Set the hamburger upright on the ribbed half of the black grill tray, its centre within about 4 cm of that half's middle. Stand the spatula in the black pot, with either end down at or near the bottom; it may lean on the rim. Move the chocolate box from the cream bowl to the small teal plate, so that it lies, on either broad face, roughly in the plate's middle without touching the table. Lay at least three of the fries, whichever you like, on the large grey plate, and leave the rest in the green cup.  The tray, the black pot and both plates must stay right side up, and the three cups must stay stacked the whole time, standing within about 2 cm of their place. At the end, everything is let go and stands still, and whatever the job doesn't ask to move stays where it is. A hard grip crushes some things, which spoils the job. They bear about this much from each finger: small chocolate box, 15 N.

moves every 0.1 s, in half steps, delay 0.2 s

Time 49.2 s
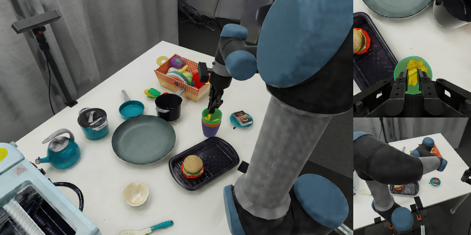C545 R533656415485598492498508600017

R502510505504592501500
R504512506504616500500
R506514507504632500500
R506514507504640500500
R506516507506644500500
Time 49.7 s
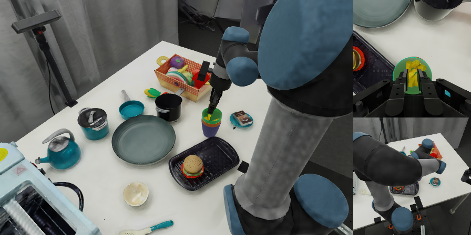C545 R533657416483599498532507594017

R505516504506644500500
R505514504506642500500
R505518504506622502500
R505524504504602501500
R502534505504570501500
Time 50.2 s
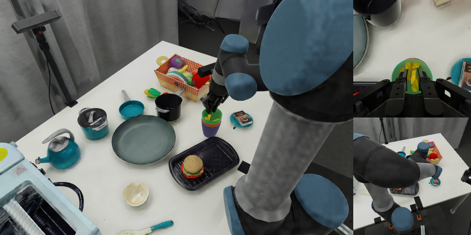C545 R534659417488599512588504548017

R500544504502544501500
R499546504502524501500
R499546504500512500500
R497536501
R498526499
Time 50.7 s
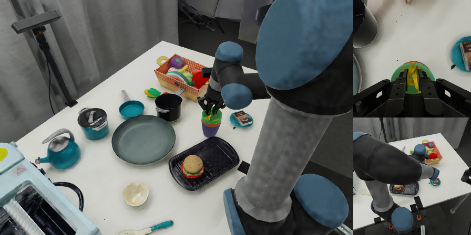C545 R534664419493598518599504514017

R499518497500502500496
R499514497
R499512497
R499510497
R501508496
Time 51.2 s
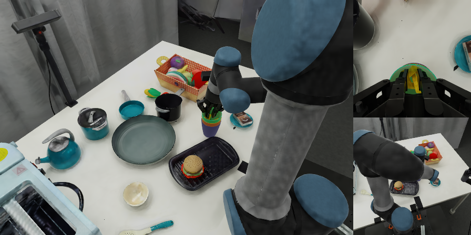C545 R534667419494598518599504513016

R501508496
R501506496498500499488
R501506496498500499488
R501504496498500499488
R501504498
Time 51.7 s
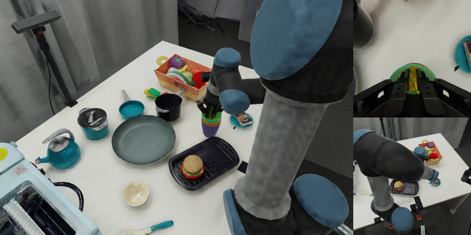C545 R534668419494598518599504513013

R501502498499500502491
R501502498500500500491
R501482496500500500491
R503464493
R504446491
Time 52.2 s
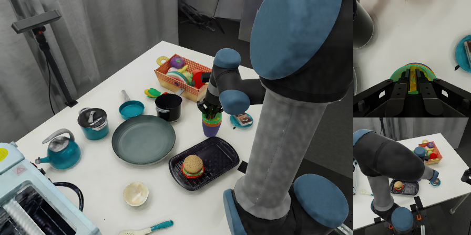C545 R534668419494598517599504513010

R504432491
R503416493494500498492
R502404494489500496492
R498390493479500492492
R493378489474498490492
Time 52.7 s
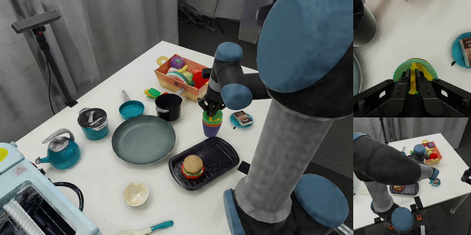C545 R534662417494599516599504513009

R490386488474498490492
R488398487476498491492
R489426489485500494492
R491450495491500496492
R494468498
